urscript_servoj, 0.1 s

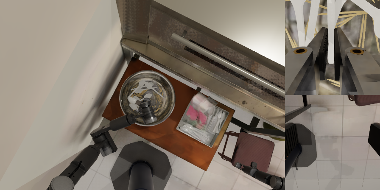R joints -58 63 88 -103 34 134 12, 451 -420 120, -4 0 -100, -1 -100 0, 74. L joints -118 -94 127 -90 -15 114 -131, 508 243 23, 0 0 -100, 100 -2 0, 6. Camera 453 240 1517, 8 3 -100, 46 -89 1
servoj([-1.0081, 1.0978, 1.5323, -1.7960, 0.5911, 2.3472, 0.2058]) # right
rq_move(3) # right
servoj([-2.0657, -1.6420, 2.2242, -1.5633, -0.2625, 1.9934, -2.2812]) # left
rq_move(234) # left

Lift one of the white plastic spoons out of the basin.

servoj([-1.0030, 1.1025, 1.5275, -1.7937, 0.5874, 2.3471, 0.2075]) # right
servoj([-2.0838, -1.6333, 2.2372, -1.5743, -0.2930, 2.0079, -2.3039]) # left
rq_move(239) # left
